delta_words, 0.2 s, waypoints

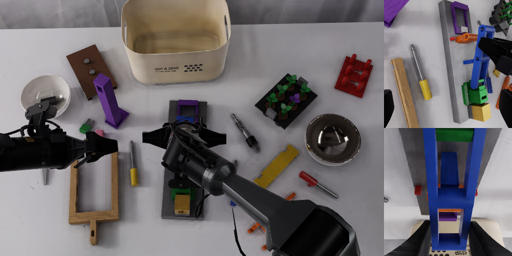R -15 870 430, -1 82 58, -100 -2 1, 36. L -192 819 369, 65 67 35, 75 -64 -16, 100. Camera 968, 0 89 45, 100 0 0

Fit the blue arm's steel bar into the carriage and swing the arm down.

R right 1 down 7 away 1 tipnear 1 close 3 L right 0 tipaway 0
